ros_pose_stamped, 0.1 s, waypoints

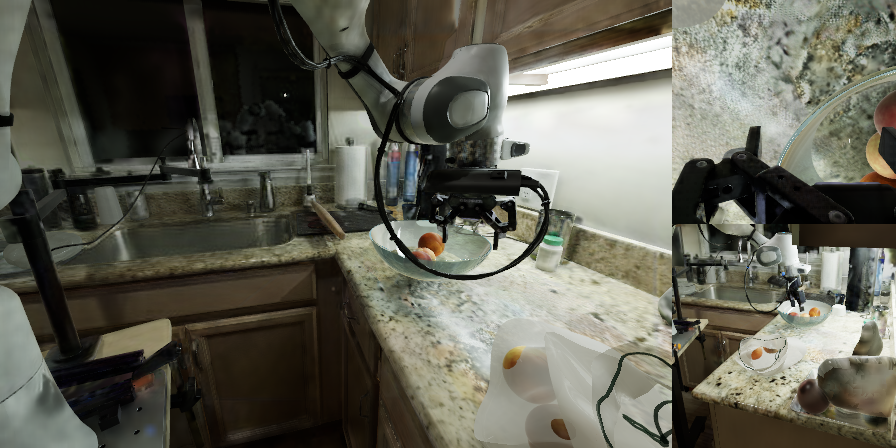R 697 -37 135, 19 2 -98, -44 90 -7, 88. Camera 208 -344 350, 47 82 -31, 87 -50 -1
pose: {position: {x: 0.6973, y: -0.0371, z: 0.1346}, orientation: {x: -0.226, y: 0.970, z: -0.013, w: 0.094}}
gripper: {position: 0.0882}

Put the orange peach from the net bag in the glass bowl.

pose: {position: {x: 0.6345, y: -0.1006, z: 0.1397}, orientation: {x: -0.232, y: 0.968, z: 0.001, w: 0.095}}
